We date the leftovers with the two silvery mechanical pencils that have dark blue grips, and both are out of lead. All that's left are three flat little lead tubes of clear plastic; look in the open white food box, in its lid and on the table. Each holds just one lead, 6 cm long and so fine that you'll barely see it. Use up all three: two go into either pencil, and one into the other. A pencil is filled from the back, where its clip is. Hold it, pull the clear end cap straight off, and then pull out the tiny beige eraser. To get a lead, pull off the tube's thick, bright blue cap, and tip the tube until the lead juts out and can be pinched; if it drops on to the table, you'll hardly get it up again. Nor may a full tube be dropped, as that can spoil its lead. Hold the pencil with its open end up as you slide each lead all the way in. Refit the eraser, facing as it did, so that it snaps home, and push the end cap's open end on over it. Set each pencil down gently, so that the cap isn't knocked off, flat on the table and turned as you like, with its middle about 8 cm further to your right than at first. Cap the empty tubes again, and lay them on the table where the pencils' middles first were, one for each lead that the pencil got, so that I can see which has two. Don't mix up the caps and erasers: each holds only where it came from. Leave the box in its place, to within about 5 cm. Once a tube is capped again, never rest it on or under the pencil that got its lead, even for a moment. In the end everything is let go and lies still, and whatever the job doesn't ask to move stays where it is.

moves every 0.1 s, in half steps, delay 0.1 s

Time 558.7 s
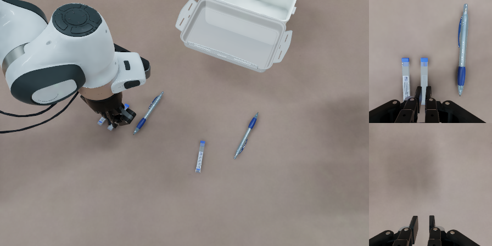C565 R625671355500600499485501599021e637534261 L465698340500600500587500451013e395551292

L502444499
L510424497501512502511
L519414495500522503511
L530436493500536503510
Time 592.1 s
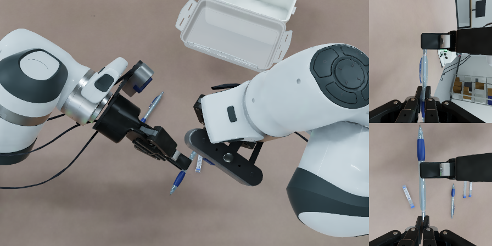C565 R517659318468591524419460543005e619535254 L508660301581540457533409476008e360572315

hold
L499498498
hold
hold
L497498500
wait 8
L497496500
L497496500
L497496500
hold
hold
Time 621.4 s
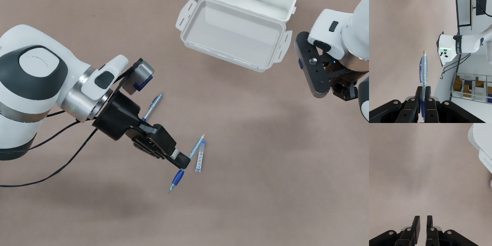C565 R585676354507597522473481594014e625536264 L507660301580541456533409476008e360571314

R444448440522492495500
R461456447516494494500
R459456448515492496500
R456454451515488496500
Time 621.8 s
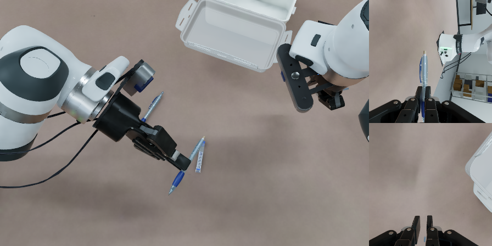C565 R575671349507595530469473591014e626535260 L507660301580541455533409476008e361570314

R446450451517486496500
R461458457515490496500
R457458461514484498500
R450458466513478500500
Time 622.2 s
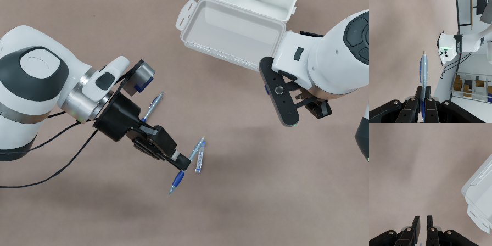C565 R565667343505593535462469587014e627534256 L507660301580541455533409476008e361570314

R443458467514474501500
R429462471509464505500
R420464476506456508500
R418470483502450509500
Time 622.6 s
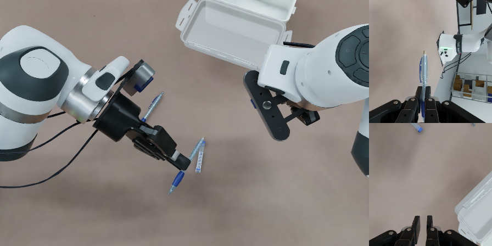C565 R555664339498592539451465580014e627534254 L507660301580541455533409476008e361570314

R419474487499450508500
R417480489498450510500
R417486491495450509500
R414492491495450509500
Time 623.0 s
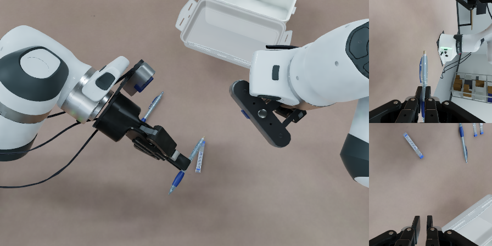C565 R542659336483592536434462565014e627534254 L507660301580541455533409476008e361570314

R410496492495448509500
R413502474496458508500
R418504459498468504500
R428506451500476503500
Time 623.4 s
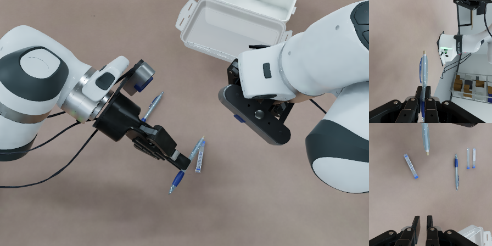C565 R530658334470592527423460549014e623535255 L507660301580541456533409476008e361570314

R442504447498486501500
R454504452498492501500
R467502457
R473502465
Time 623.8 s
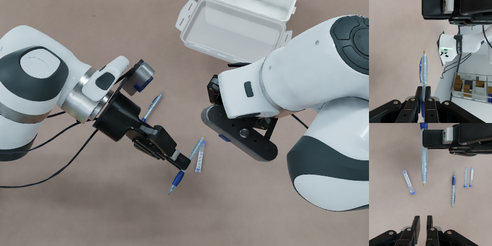C565 R522659326467591524419460542014e620535255 L507660301580541456533409476008e361570314

R478502471
R482502476
R485502479
R486502480
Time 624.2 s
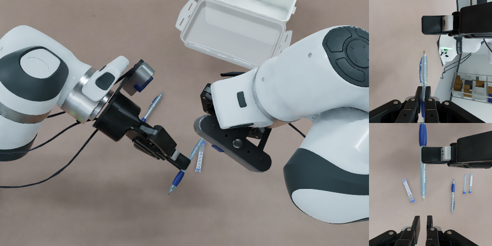C565 R520659322467591523419460543014e620535254 L507660301580541456533409476008e361570314

R486502480
R486502480
R490502485
R492502491
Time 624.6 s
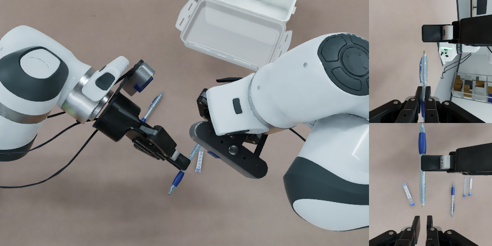C565 R518659320467591523419460543014e620535254 L507660301580541456533409476008e361570314

R495502494
R496502495
R496502495
R496502495
R497502497
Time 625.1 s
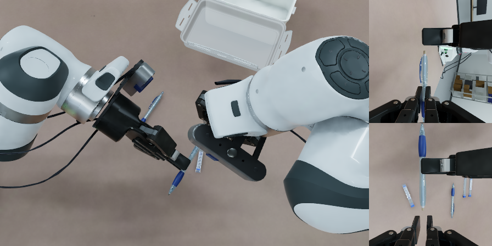C565 R518659319467591523419460543014e620535254 L507660301580541456533409476008e361571314

hold
hold
hold
hold
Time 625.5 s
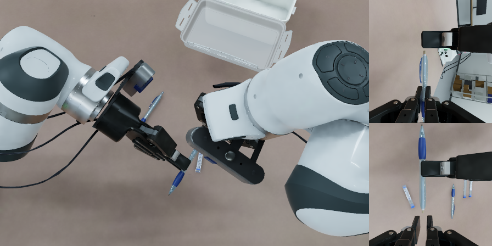C565 R517659318467591523419460543014e620535254 L507660301580541456533409476008e361571314

hold
R498500501
R497500497
R495500494
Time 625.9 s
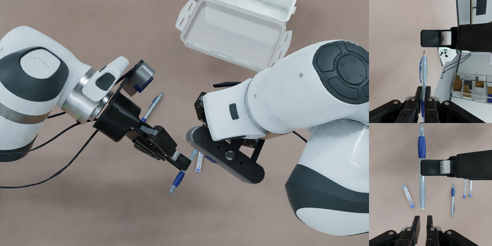C565 R517659318467591524419460543014e619535254 L508660301580541456533409476008e361571314

R495500491500498500500
R495500491
R495500491
R496500493
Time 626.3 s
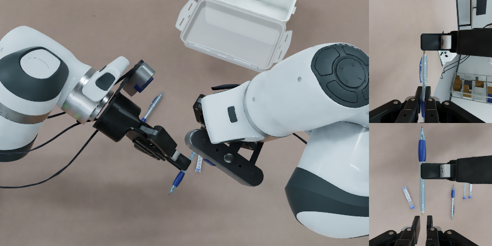C565 R517659317467591523419460543014e619535254 L508660301580541456533409476008e361571314

R498500494
R497500497
hold
hold
